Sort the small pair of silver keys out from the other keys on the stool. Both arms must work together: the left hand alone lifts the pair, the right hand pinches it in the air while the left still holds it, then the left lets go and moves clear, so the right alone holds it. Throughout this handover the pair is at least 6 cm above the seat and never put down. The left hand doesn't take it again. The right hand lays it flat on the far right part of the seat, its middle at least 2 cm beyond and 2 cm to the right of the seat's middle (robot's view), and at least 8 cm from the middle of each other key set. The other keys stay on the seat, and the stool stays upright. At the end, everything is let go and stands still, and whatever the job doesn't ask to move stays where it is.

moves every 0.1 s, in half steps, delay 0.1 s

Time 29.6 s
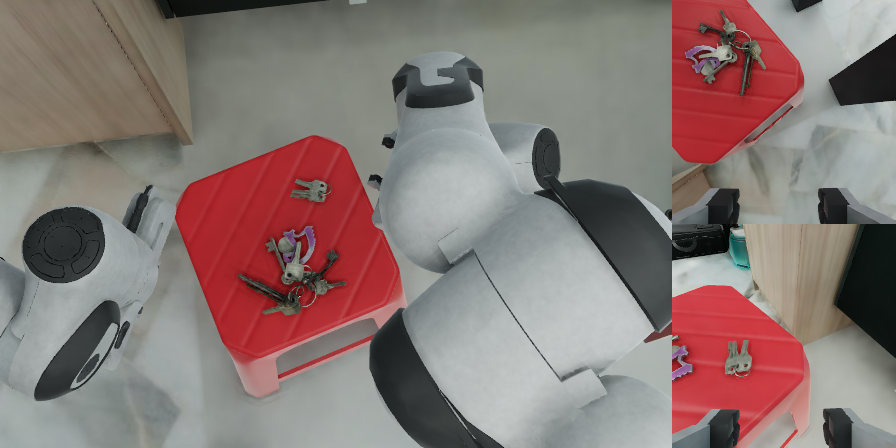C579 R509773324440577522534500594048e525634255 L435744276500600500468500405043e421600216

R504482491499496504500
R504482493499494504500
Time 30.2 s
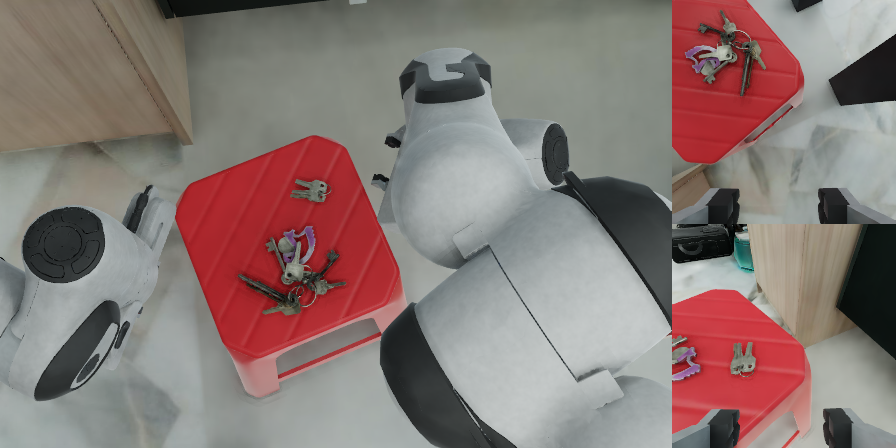C579 R510771323438576520532501595048e527632255 L435744276500600500468500405043e421600216

R497504497
R498506500
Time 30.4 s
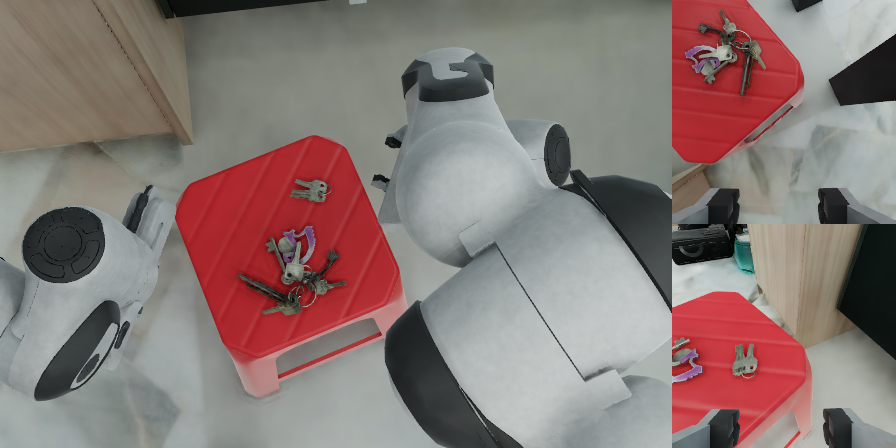C579 R510770323438576520532501595048e528631255 L435744276500600500468500405043e421600216

R500504502
R502504502
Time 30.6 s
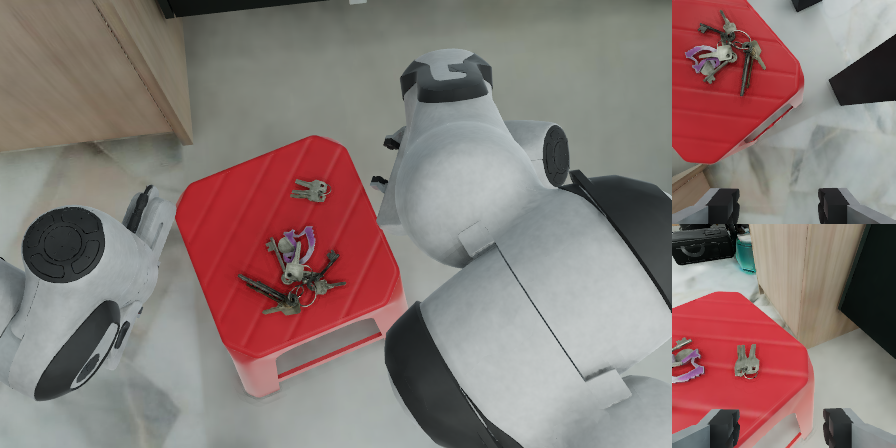C579 R510770322438576520532501595048e528631255 L435744276500600500468500405043e421600216

R502504502
R502504502
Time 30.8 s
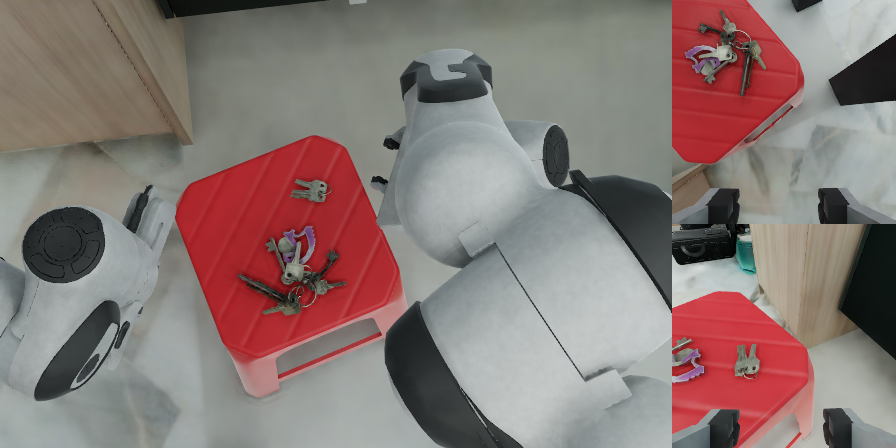C579 R510770322438576520531501595048e528631255 L435744276500600500468500405043e421600216

R502504502
R502504502
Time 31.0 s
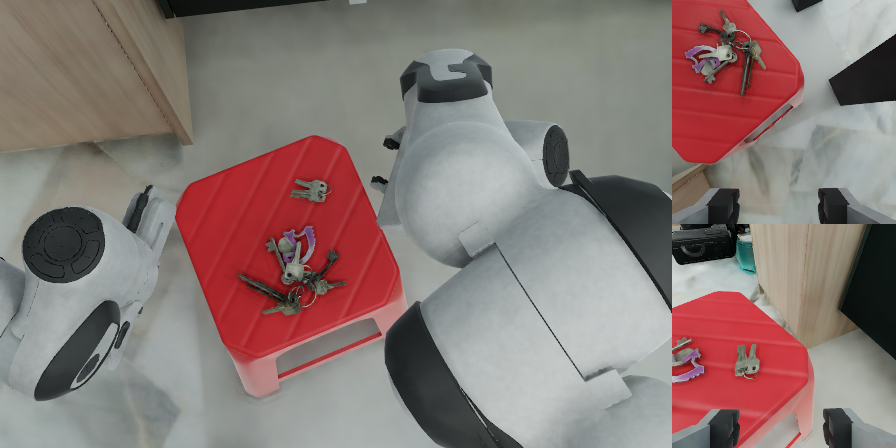C579 R510770322438576520531501595048e528631255 L435744276500600500468500405043e421600216

R502504502
R502504502
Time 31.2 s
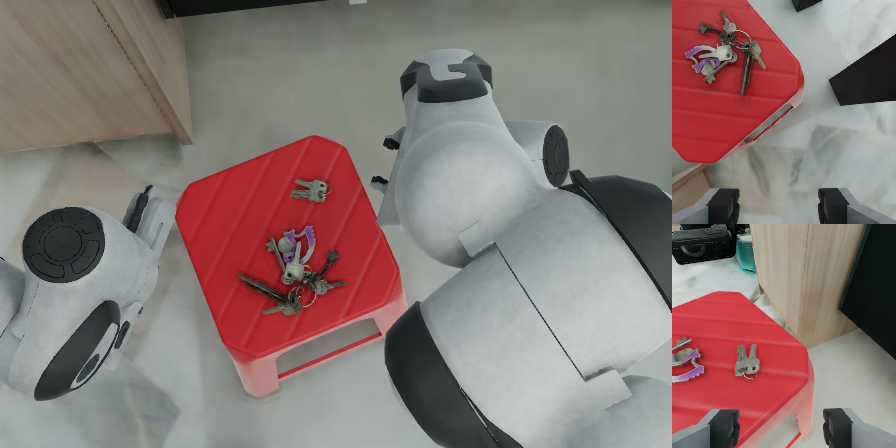C579 R510770322438576520531501595048e528631255 L435744276500600500468500405043e421600216

R502504502
R502504502
